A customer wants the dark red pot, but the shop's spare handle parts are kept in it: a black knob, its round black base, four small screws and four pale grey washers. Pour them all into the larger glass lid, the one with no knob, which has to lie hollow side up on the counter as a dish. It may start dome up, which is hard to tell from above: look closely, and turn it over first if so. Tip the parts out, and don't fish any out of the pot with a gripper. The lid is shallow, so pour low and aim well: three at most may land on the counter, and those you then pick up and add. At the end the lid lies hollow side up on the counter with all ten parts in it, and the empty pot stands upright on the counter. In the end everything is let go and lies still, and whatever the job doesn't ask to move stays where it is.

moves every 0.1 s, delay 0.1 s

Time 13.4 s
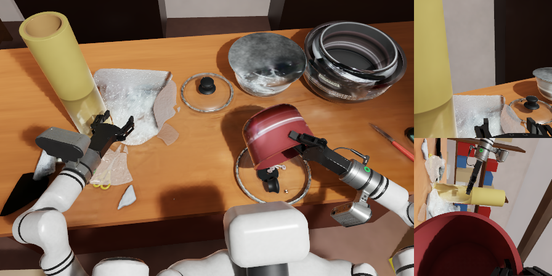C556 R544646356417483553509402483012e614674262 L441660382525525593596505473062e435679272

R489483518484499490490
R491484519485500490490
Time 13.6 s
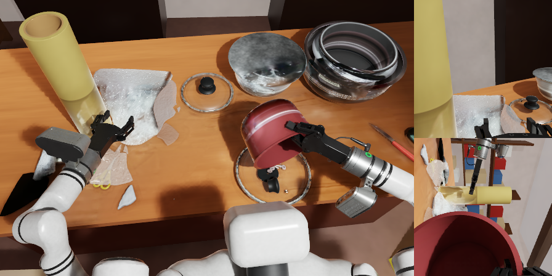C556 R542642360416494553505400497012e625665268 L441660382525525593596505473062e435679272

R495491512494500493490e522466524
R499497505501500496490e504492509
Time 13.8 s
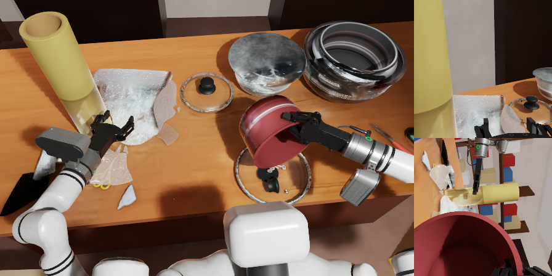C556 R540639363415504553499400507012e632656274 L441660382525525593596505473062e435679272

R501500502
R502498503
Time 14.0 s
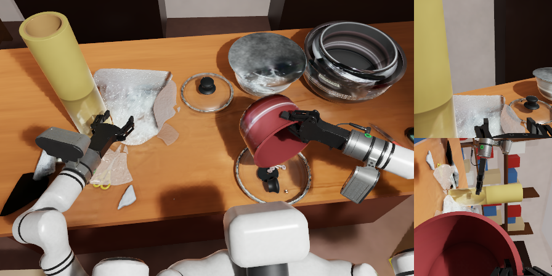C556 R540639363415506552497400507012e633654276 L441660382525525593596505473062e435679272

R502498503
R502499503
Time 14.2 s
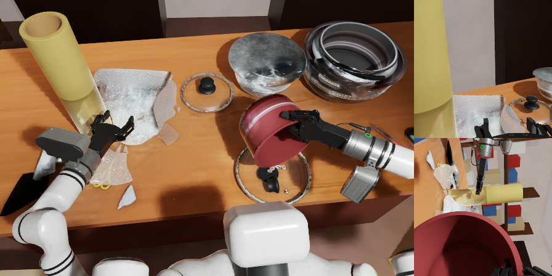C556 R540639363415506552497400507012e633654276 L441660382525525593596505473062e435679272

R502499503
R501499502
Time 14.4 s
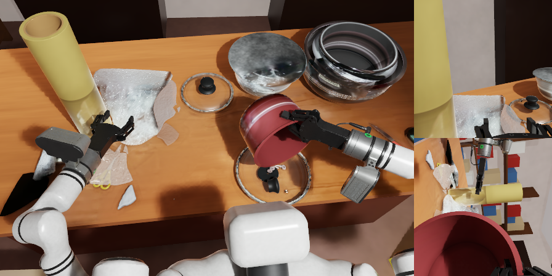C556 R540639364415506553497400507012e633654276 L441660382525525593596505473062e435679272

hold
hold
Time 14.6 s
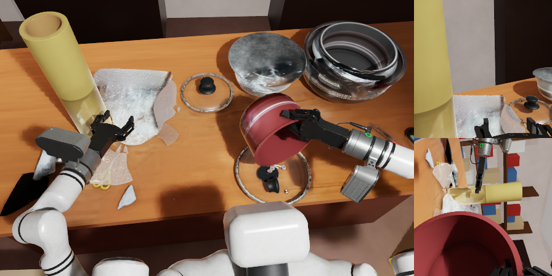C556 R540639364415506553497400507012e633654276 L441660382525525593596505473062e435679272

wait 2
R500501505496503499490
R499502510491505499490
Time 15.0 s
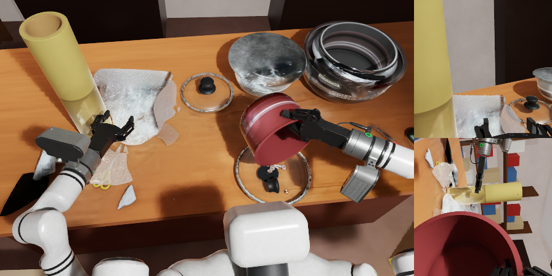C556 R540639364416506554498400508012e634653276 L441660382525525593596505473062e435679272

R498503515488506497490
R498504519486508495490
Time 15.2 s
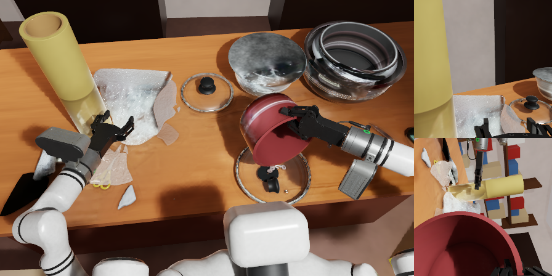C556 R540640368419513557499402521012e637644279 L441660382525525593596505473062e435679272

R499503522487509494490
R499502522487509494490
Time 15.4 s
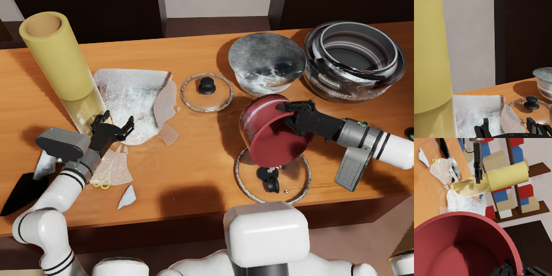C556 R539641371422520559499405531012e639633282 L441660382525525593596505473062e435679272

R500500523487509494490
R500497524489508493490e482433522
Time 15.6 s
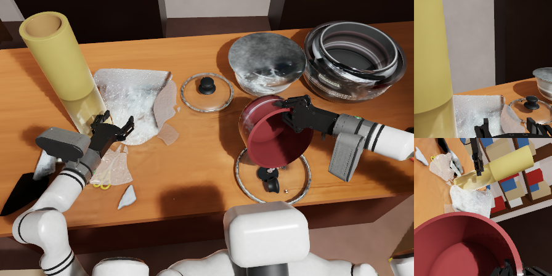C556 R539643374426530561500410544011e639618287 L441660382525525593596505473062e435679272

R500495525489509494490e479450521
R499495524489508494490
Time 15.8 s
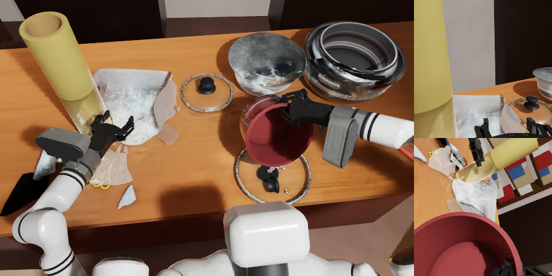C556 R539644379431539562501416554011e636605292 L441660382525525593596505473062e435679272

R497497523489508495490
R494498522487509498491
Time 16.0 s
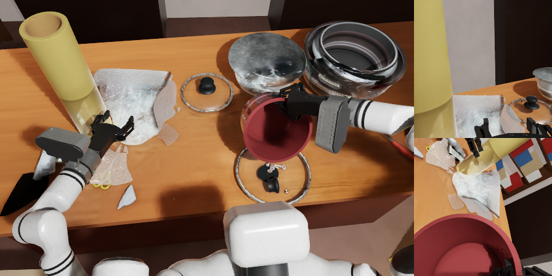C556 R539645383437548561502422563010e632599297 L441660382525525593596505473062e435679272

R489501519487509499491
R487504518487510501491
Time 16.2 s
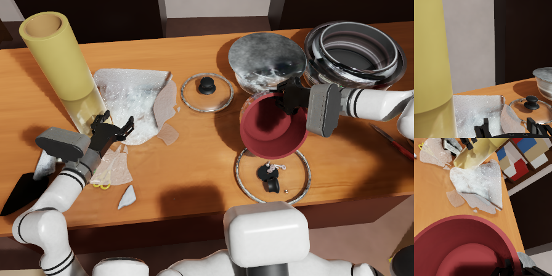C556 R538646387441555560506430571010e628597303 L441660382525525593596505473062e435679272

R484509515488509502491
R483511515487510504491
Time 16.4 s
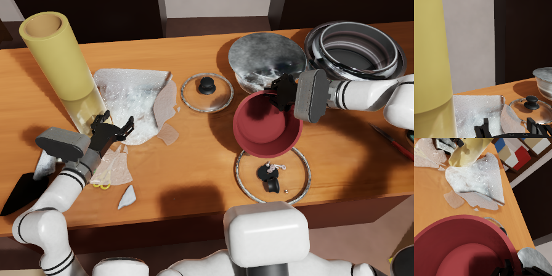C556 R535648390445560558513438577010e623597309 L441660382525525593596505473062e435679272

R481514513487511504491
R480514513488511505491
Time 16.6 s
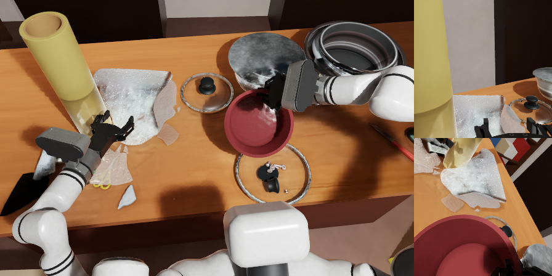C556 R531651392447564555522447582010e619597314 L441660382525525593596505473062e435679272

R479514512488510505491
R480515512487511505491
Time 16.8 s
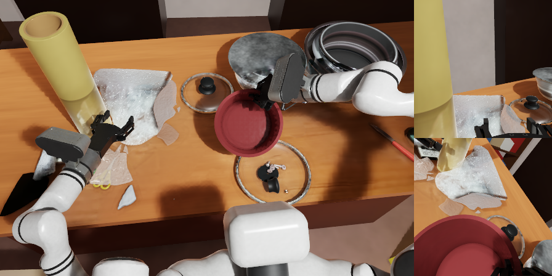C556 R526655394448567553530456585010e614598319 L441660382525525593596505473062e435679272

R481517512487512505491
R480517511487512505491
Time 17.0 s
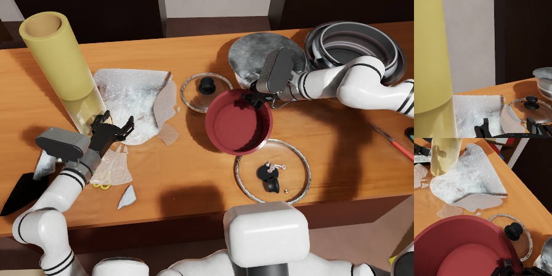C556 R522658396450570550539467586010e608599323 L441660382525525593596505473062e435679272

R481517512486512505491
R480516511486511505491
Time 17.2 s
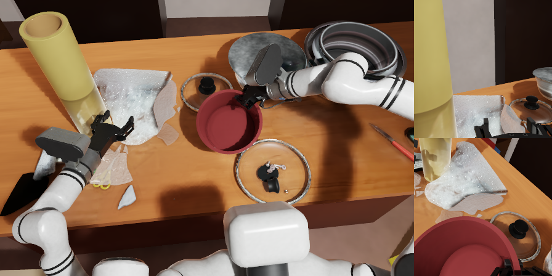C556 R518662398451573548548477585010e603601327 L441660382525525593596505473062e435679272

R482520510486512505491
R483523509486512506491
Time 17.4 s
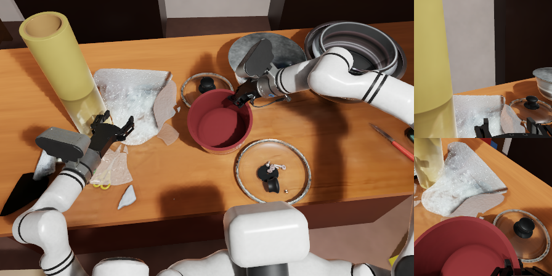C556 R514666400451575544555488582010e597603330 L441660382525525593596505473062e435679272

R487524508488510505491e477520511
R491521506490509504491
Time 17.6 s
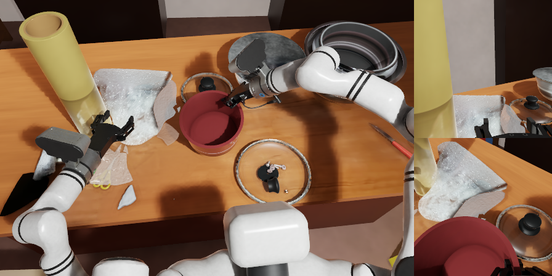C556 R510670402451577540562498579011e591607333 L441660382525525593596505473062e435679272

R495519505491507503491
R498512504494505501490
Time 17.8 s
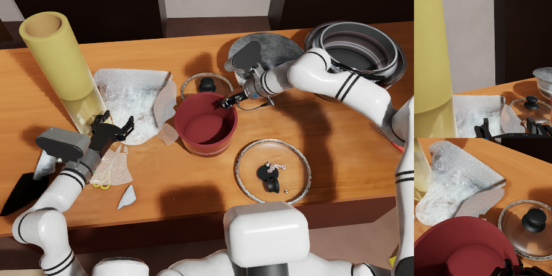C556 R508675403451578538566505575011e588610334 L441660382525525593596505473062e435679272

R499509503497503501490
R500508501
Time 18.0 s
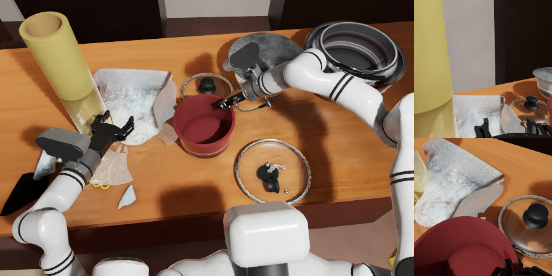C556 R507677403451579536567508573011e586612335 L441660382525525593596505473062e435679272

R503508502499502500490
R503507504
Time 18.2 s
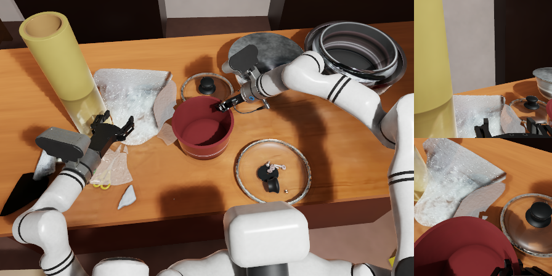C556 R506679403451579536567509573011e585613335 L441660382525525593596505473062e435679272

R503507504499502500490
R504509503
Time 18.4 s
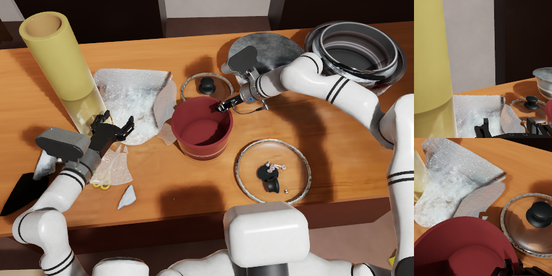C556 R506680403450579536568510573011e585613335 L441660382525525593596505473062e435679272

R505510502
R505508501
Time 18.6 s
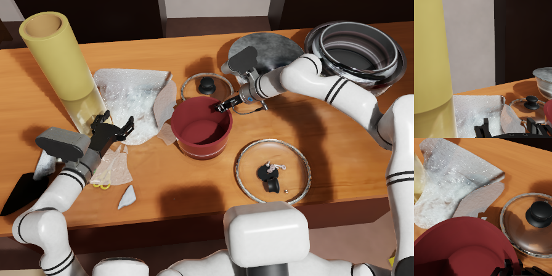C556 R505680404450579536568511572010e585614336 L441660382525525593596505473062e435679272

R506506500
R506505500
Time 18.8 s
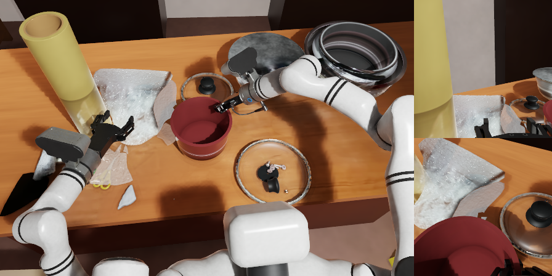C556 R505681404450579536568511572010e585615336 L441660382525525593596505473062e435679272

R506505500
R506505500
R506505500
R506504500
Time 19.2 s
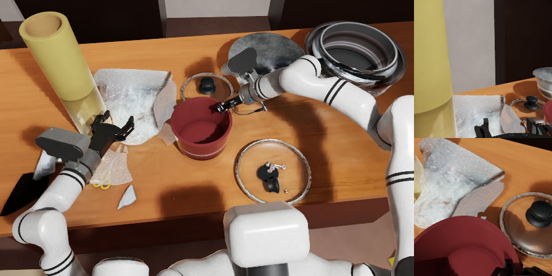C556 R505681404450579536569510572010e585615336 L441660382525525593596505473062e435679272

R504503500
R503502499
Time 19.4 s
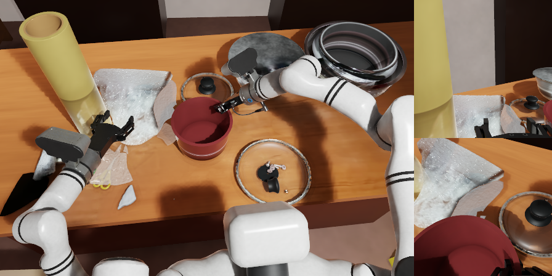C556 R506682404450579536569511572010e585615336 L441660382525525593596505473062e435679272

R503502499
R502502500
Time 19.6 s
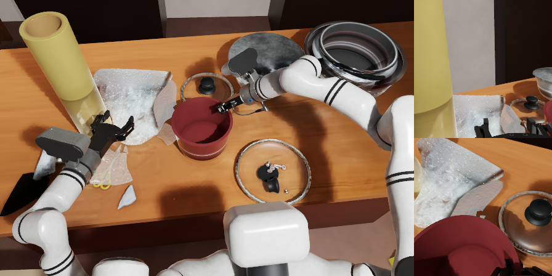C556 R506682404450579536569511572010e585615336 L441660382525525593596505473062e435679272

R502501500
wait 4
R501501500500501500519
R501501500500501500519
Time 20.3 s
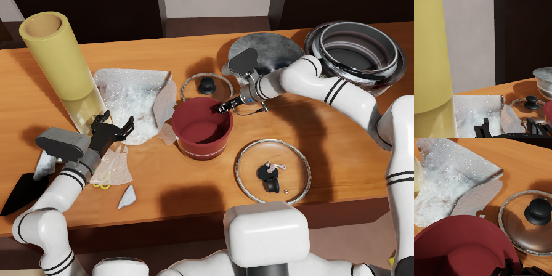C556 R506682404451579536569510572012e585615336 L441660382525525593596505473062e435679272

R499499501500500501515
R496496501
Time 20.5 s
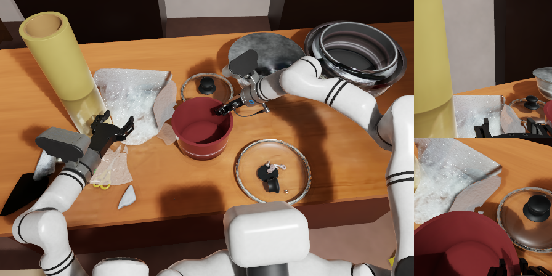C556 R507683404452580536569510572026e585615336 L441660382525525593596505473062e435679272

R497498500
R498499500
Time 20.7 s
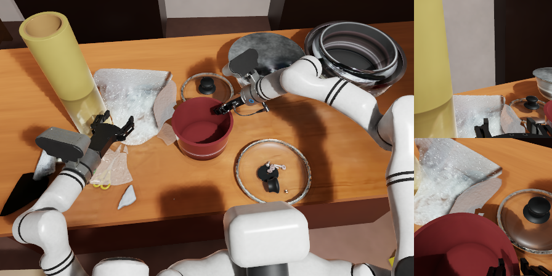C556 R507682404451580536569510572028e585615336 L441660382525525593596505473062e435679272

hold
R502490498500501500516
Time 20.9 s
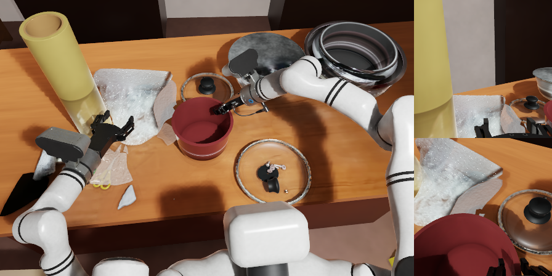C556 R507682404451579536569510572028e585615336 L441660382525525593596505473062e435679272

R505481495500500500516
R511471489500499499528
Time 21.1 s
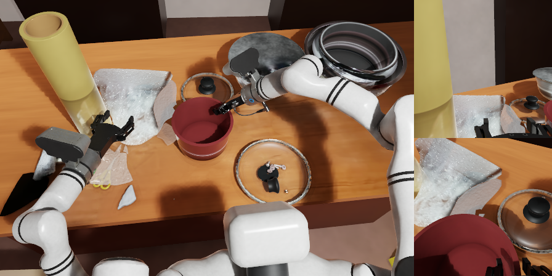C556 R507680403451580536570511571038e586613335 L441660382525525593596505473062e435679272

R515465484499500498521
R516470479498500496512
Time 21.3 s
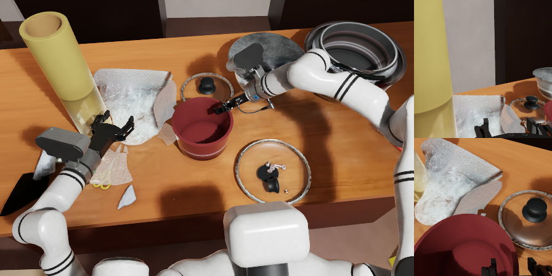C556 R510675400452580535570511571055e589609334 L441660382525525593596505473062e435679272

R517478476498499494500
R516484476498499494500
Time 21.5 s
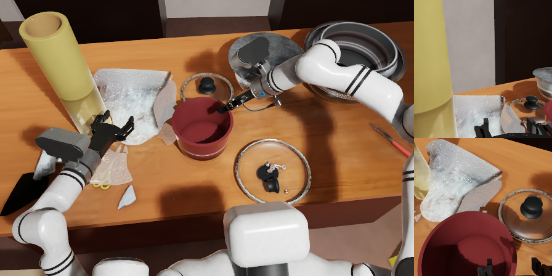C556 R513669395454583533570510571061e591604332 L441660382525525593596505473062e435679272

R516484476497500493500
R517485473496499493500
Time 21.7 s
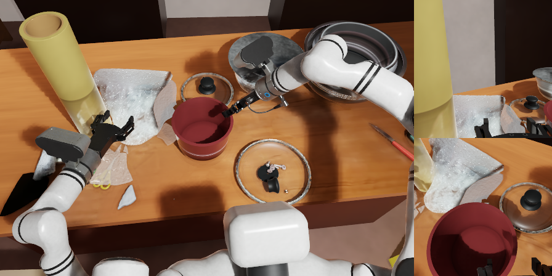C556 R516666390458585531570508571062e593600331 L441660382525525593596505473062e435679272

R516485473497499493500e505488493
R518486473497500493500
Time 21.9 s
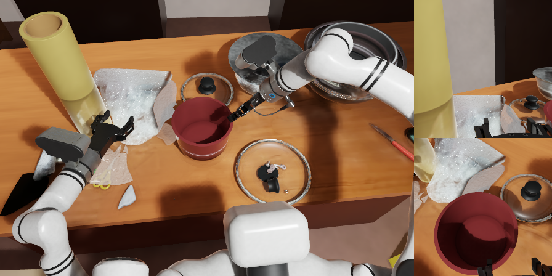C556 R520663384462588528570507571062e593597329 L441660382525525593596505473062e435679272

R518487472497499493500
R517486473496499493500
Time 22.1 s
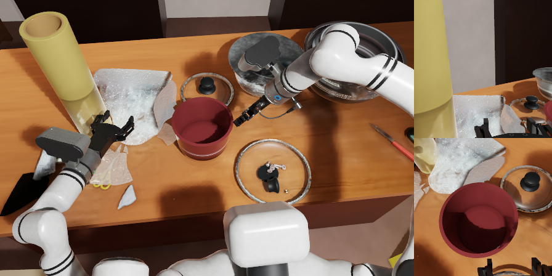C556 R523661378467591526570506571062e594595328 L441660382525525593596505473062e435679272

R516485473496499493500
R516485473497499493500
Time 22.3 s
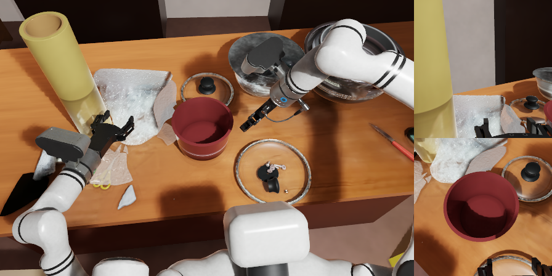C556 R527658373471593522570504571062e595592326 L441660382525525593596505473062e435679272

R515486475497499494500
R509491484498500496500
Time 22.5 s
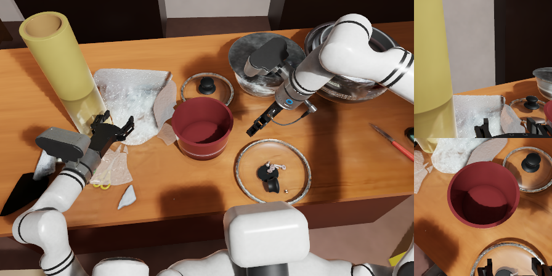C556 R530656367476595520570503571062e595589324 L441660382525525593596505473062e435679272

R507493487499500497500
R508493486499499497500
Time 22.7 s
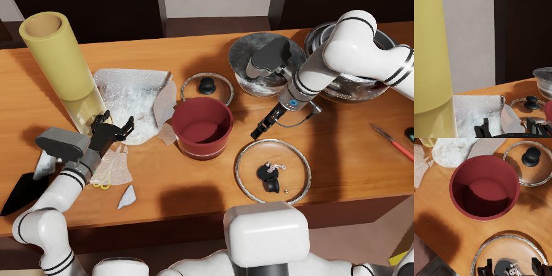C556 R532654364478596519570502571062e595588323 L441660382525525593596505473062e435679272

R508493487498499497500
R506494490499500497500
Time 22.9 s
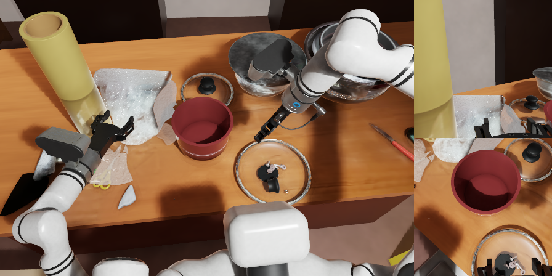C556 R533653361480597517570501571062e595586322 L441660382525525593596505473062e435679272

R504495492499500498500
R504496493
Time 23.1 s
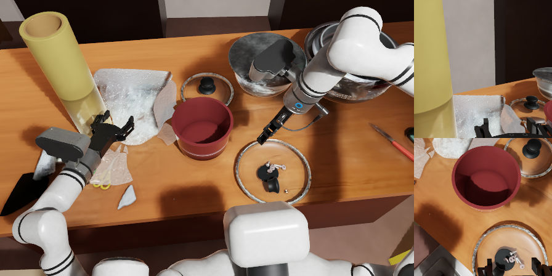C556 R535652359482597516570501571062e595586322 L441660382525525593596505473062e435679272

R504497494499500498500
R504497494
